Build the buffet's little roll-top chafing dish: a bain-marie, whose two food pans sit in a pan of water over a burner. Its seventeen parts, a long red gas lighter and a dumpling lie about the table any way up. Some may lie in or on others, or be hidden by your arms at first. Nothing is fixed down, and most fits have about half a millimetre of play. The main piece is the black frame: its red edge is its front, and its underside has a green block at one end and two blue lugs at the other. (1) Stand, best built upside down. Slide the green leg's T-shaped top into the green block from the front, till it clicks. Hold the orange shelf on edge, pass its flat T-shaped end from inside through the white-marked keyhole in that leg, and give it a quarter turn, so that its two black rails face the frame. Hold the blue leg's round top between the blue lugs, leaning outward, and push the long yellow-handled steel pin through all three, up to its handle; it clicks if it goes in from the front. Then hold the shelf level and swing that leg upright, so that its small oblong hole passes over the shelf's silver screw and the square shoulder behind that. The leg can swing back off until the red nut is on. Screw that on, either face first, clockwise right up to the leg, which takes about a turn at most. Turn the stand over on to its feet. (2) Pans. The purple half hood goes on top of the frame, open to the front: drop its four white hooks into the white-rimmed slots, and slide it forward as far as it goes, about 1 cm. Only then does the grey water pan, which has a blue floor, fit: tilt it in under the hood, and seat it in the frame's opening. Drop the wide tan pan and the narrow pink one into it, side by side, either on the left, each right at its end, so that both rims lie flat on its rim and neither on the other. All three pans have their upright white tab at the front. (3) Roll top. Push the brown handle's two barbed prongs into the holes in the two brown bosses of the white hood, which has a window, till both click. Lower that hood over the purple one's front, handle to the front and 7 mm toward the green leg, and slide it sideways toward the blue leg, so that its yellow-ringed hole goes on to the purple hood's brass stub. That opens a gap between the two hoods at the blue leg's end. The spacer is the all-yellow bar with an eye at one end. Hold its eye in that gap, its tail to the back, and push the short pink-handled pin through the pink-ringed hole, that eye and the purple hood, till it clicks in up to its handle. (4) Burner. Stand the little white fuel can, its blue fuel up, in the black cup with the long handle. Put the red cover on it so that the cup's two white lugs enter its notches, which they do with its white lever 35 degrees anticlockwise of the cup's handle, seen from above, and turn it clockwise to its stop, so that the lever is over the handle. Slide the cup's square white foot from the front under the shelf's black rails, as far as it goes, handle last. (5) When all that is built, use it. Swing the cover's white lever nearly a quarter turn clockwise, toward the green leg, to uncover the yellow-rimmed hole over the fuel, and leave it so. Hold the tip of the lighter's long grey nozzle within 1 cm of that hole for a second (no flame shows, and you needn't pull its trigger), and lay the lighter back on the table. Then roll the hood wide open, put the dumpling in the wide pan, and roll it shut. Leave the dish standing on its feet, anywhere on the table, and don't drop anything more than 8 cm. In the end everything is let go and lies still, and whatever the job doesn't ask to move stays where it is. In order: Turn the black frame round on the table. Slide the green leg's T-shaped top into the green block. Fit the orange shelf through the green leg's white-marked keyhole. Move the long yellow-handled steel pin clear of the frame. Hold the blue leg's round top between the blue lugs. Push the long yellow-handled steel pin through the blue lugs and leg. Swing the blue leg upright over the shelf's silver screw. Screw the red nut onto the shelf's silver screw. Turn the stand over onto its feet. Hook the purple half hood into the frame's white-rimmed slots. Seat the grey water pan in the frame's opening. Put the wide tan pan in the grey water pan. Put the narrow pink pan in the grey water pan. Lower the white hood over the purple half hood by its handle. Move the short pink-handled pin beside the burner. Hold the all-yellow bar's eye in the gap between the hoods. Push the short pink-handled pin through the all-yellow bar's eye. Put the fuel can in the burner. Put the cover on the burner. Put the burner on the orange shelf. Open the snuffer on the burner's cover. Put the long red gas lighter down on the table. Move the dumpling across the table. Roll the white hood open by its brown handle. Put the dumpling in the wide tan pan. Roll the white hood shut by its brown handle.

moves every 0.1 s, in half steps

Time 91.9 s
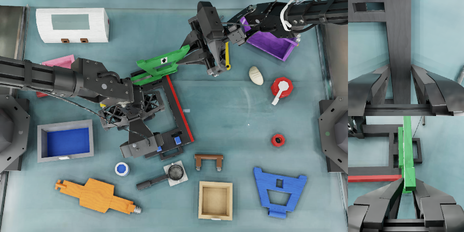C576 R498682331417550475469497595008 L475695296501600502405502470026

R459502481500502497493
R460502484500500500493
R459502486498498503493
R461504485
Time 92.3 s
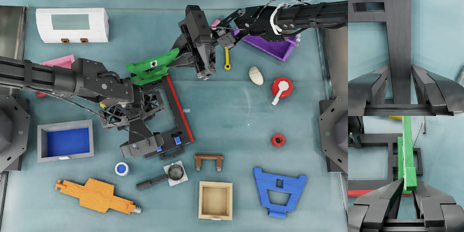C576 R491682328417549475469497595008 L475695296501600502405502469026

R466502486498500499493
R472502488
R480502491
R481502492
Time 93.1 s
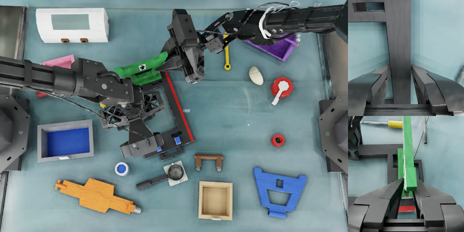C576 R485682326417550475470497595008 L475695296501600502405502469026

R487502494
R492502497
R492502497
R492502497
R493502495
R493502495
R492500497
R493502495
R493502495
R493502495
R493502495
R493502495
R493502495
R493502495
R493502495
R493502495
R493502495
R493502495
R497500498
R498500499
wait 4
R498502499500500500519 L502498501500500500518
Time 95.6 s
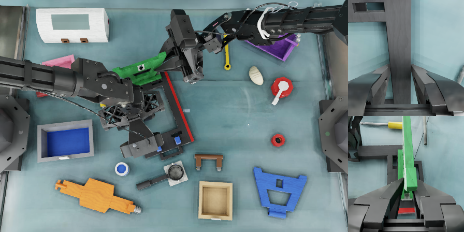C576 R485682326417550475470497595009 L475695296501600502405502469026

R498500499500500500519 L502498501500500500518
R498498499500500500514 L500500500500500500515
R499496504
R501496508
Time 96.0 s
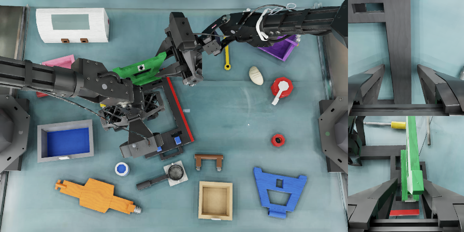C576 R484683325418550474469498595025 L475695296502600502405502470042

R500494510
R500494510
R501496508
R500496510
R501496508
R501496508
R501496508
R501496508
R501496508
R501496508
R501496508
R501496508
R501496506
R501496506
R501496506
R500496503
R500496503
R499496502
R499496502
R499496502
R499496502
R499496502
R521482508502500501523 L500472500
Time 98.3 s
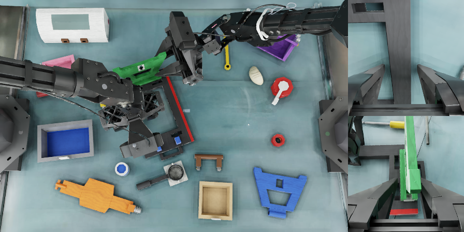C576 R484682325418551475469498595030 L474695296501600502405501470042

R545468517502500501523 L501446498
R570466512500500500513 L487428498
R581470503 L471424497
R567482495 L470442498
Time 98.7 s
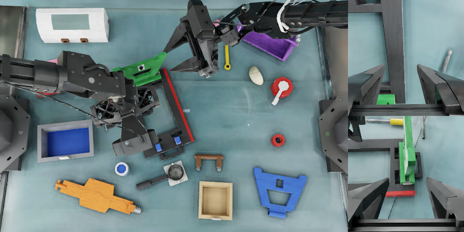C576 R493677328417550476470497595047 L472686296501600502405502470042

R569488485 L450458494
R576492475 L434464493
R586490475 L424462491
R560496481 L447474495
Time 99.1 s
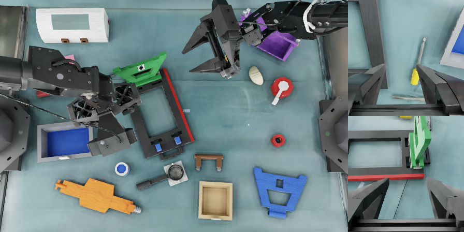C576 R505673326417550475470496595047 L463678295502600502405502470042

R534508455497504490500 L472490498
R519516428497506483500 L488500499
R511516408497506481500 L493502500
R499518400498504482500 L494502498
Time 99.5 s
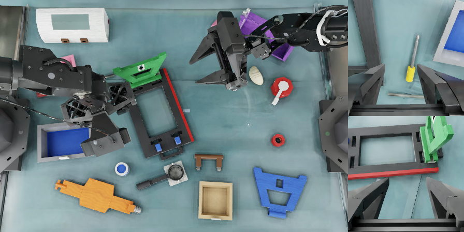C576 R509673317419555480475498597047 L460677295502600502405502470042

R494522403500504483500 L494502498
R490524405501504481500 L494502498
R497520432500502486500 L493502500
R494520435501502488500 L493502500
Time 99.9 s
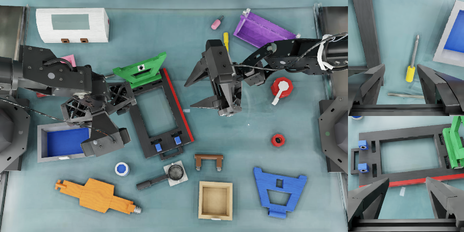C576 R506674305423561482477499597047 L460677295502600502405502470042

R492524431501504488500 L496502499
R485524414502504487500 L494502498
R491522433502500490500 L496502499
R488518438505500493500 L496502499
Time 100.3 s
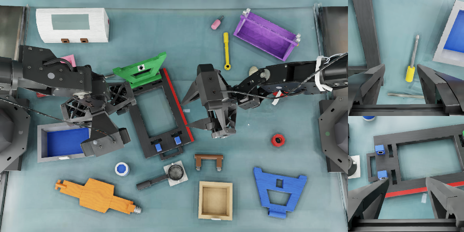C576 R503676293425565486481499598047 L460677295502600502405502470042

R479518439503506495500 L496502499
R470522421503506492500 L496502499
R480522437503502492500 L496502499
R478522441505502496500 L496502499
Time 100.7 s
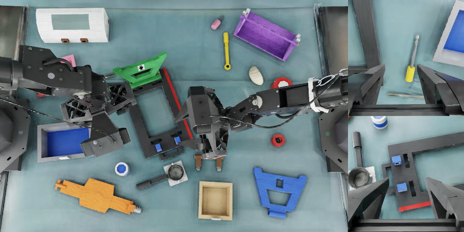C576 R499677283426566490485499599047 L460677295502600502405502470042

R474526440507508497500 L496502499
R468526424507510497500 L496502499
R480522437504504498500 L496502499
R479522443503506500500 L496502499
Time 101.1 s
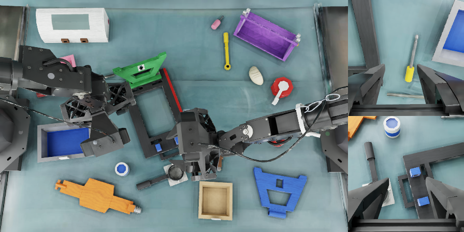C576 R494679273425566496491496600048 L459677295501600502405502470042

R470524442503512502500
R464526426506512502500
R478520438506504502500
R476520444505508503500
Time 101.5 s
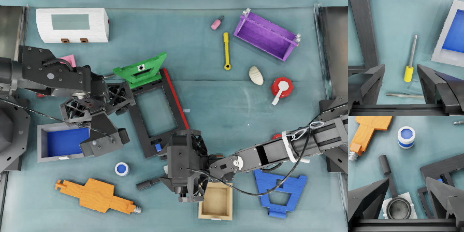C576 R488681264424565502499496600048 L459677295501600502405502470042

R466522444504514508500
R459526430506516509500
R474520443505508506500
R473520444503510510500
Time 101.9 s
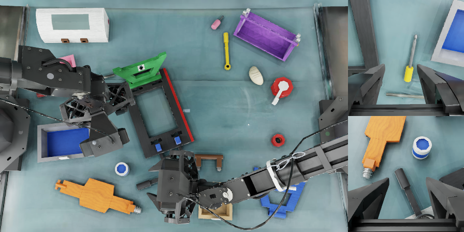C576 R482683255421560510509495599048 L459677295501600502405502470042

R464522450501516513500
R463524448504516512500
R474518450503510510500
R477514460500510510500
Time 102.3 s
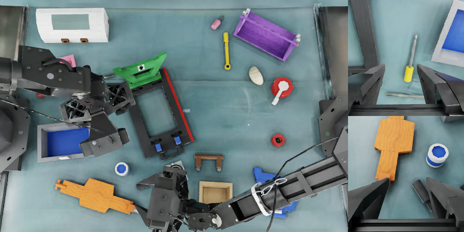C576 R475686248418555518519497598048 L459677295501600502405502470042

R477516470500510510500
R480514473501508508500
R484510474503506507500
R487508476503504507500
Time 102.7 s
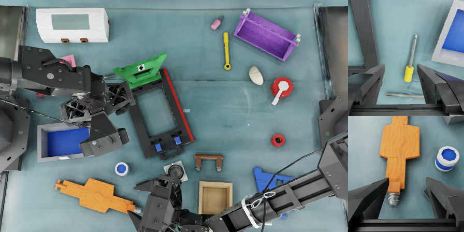C576 R471688245417551523526499597048 L459677295501600502405502470042

R490508479503504507500
R492508480503502507500
R490508479503502507500
R490506479503502507500
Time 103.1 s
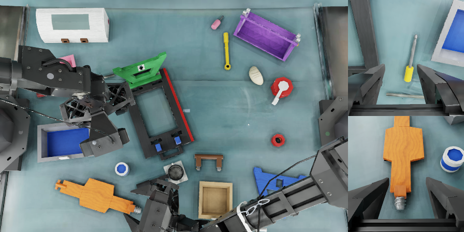C576 R469689244416549525530501595048 L459677295501600502405502470042

R495504482
R499502487
R501502488
R501500488
R501500488
R502500490
R502502490
R502502490
R502502490
R502502490
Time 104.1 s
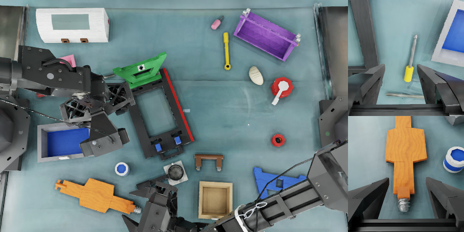C576 R469689243416548526531502595048 L459677295501600502405502470042

R502502490
R502500490
R502498494
hold
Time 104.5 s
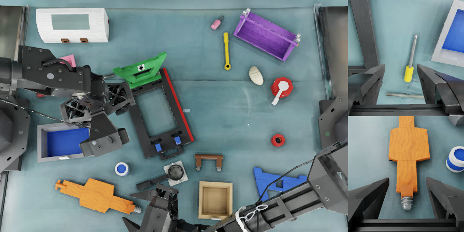C576 R469689242416547526529500596048 L459677295501600502405502470042

hold
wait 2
R485510504
R473518508
R470518511
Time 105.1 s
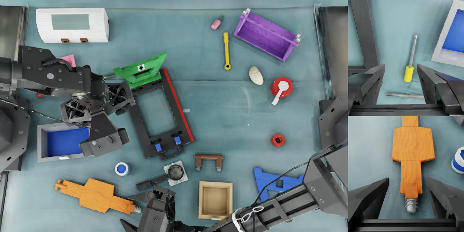C576 R467691241415547525529501596048 L459677295501600502405502470042

R471514517
R473510518
R476510517
R481506516
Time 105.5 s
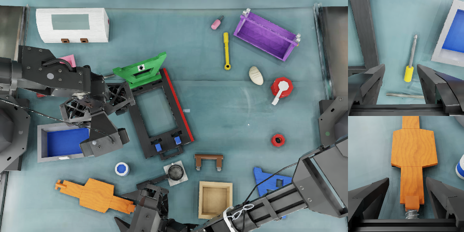C576 R463693242415547525529501596048 L459677295501600502405502470042

R482506515
R481506516
R481506516
R482506515
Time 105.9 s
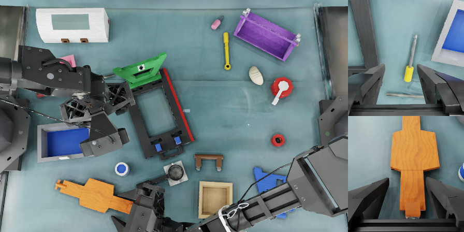C576 R461695242415547525528500596048 L459677295501600502405502470042

R488504514
R491500513
R494498513
R495498511
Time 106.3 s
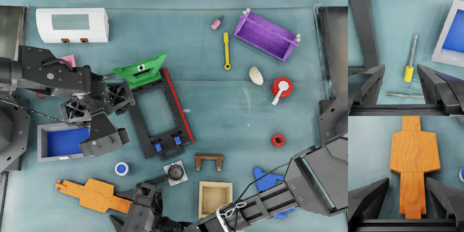C576 R460695243415547525529500596048 L459677295501600502405502470042

R496498512
R496498512
R496498512
R495498511
R496498512
R498498510
R497498508
R497496505
R498498506
R498498506
R497498508
R498498506
R497496508
R498500506
R497496508
R497498508
R497498508
R498496510498500499500
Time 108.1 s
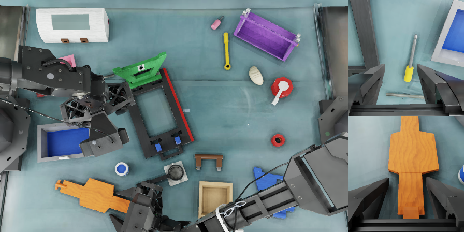C576 R460695243415547525529500596048 L459677295501600502405502470042

R495496514
R498496510
R498496506
R500496503
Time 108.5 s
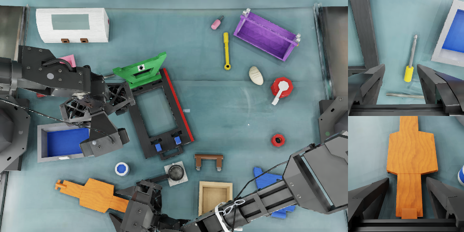C576 R460696244416548525529501596048 L459677295501600502405502470042

R500494503
R499494502
R499496504
R499494504
R499494504
R499494504
R499494504
R499494504
R499494504
R499494504
R499494502
R499494502
R499494502
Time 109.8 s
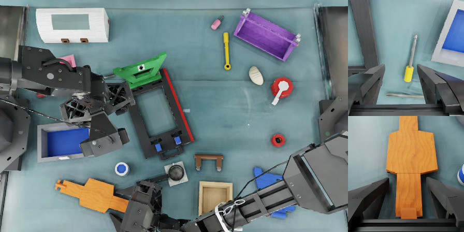C576 R460696244416548525529501596048 L459677295501600502405502470042

R499492502
R498490503502500501500
R499492502
R499494502
R499494502
R498494499
R500496500
R500496500
R500496500
R500496500
R498496499
R500496500
R500496500
R500496500
R500496500
R500496500
R500496500
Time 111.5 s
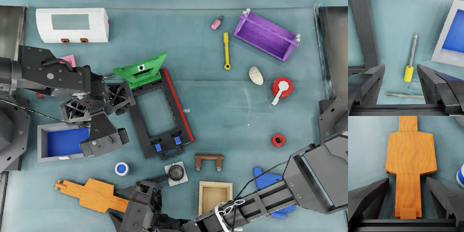C576 R460696244416548525528500596048 L459677295501600502405502470042

R500496500499500502460
R500496500499500502460
R500496500500500500466
R500496500500500500471
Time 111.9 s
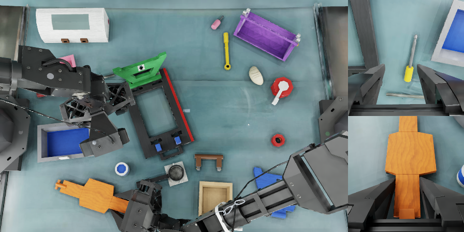C576 R460695244415547525529500596029 L459677295501600502405502470042

R500496500500500500471
R500498500500500500471
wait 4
R500474500 L504482515499486492517
R500452500 L508464530494474484517
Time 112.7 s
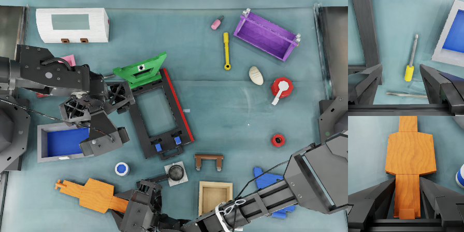C576 R460694244416548525528500596029 L460675296504600502406504467053

R502438494485500497490 L509452543492464477510
R505438489470500494490 L507450546490460476500
R506448487459498493490 L506450543490460476500
R508456489456498493490 L505452542490460476500
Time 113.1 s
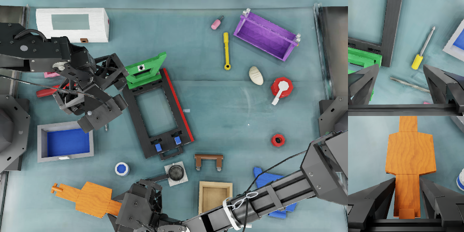C576 R461685242417553518528512595029 L461667302516599499415514449059

R510458490453498494490 L507452542491460474500
R511460488453498494490 L506454543491460474500
R515458486453496497490 L510454546490460476500
R515458486452496498490 L511456547490460476500
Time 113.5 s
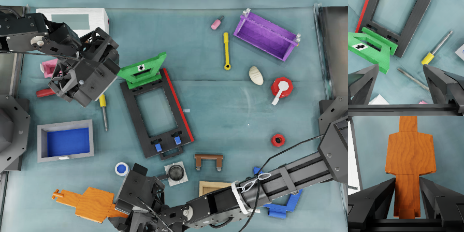C576 R463678239419559502529537588029 L462659310531595499432522430059

R518458488453498501490 L518458551490460473500
R520458492453500501490 L525458552490460473500
R526460494452500503490 L534472556491460474500
R528462498453502504490 L545484554492460473500
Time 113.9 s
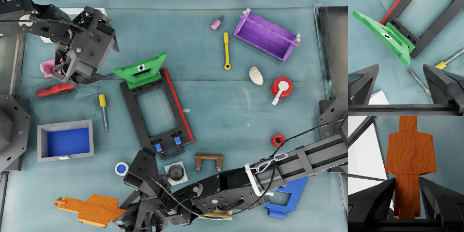C576 R467670237419556483528563572029 L466653318546589503457526414059

R531464505452504506490 L537490538495474479500
R534468507454506507490 L521496522497486490500
R537474516454510507490 L509498511498494496500
R539478525454516507490 L509498509
